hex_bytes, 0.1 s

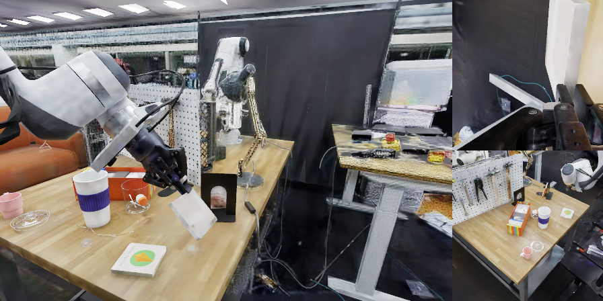R -91 245 473, 66 75 -11, -72 66 20, 10. Camera 438, 1 30 95, 100 -3 0

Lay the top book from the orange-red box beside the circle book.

8258828C97F9810813FEF
